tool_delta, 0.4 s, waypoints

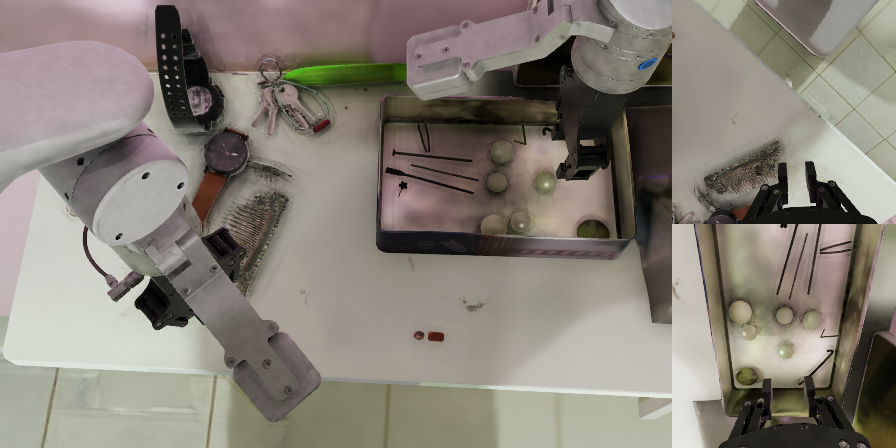R 172 627 319, 0 100 0, -2 0 100, 30. L -130 636 190, 5 100 -2, -74 2 -68, 17. Camera 708, -4 93 37, 100 4 0

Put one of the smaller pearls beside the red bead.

R503501528500499471499 L450548495497495523499
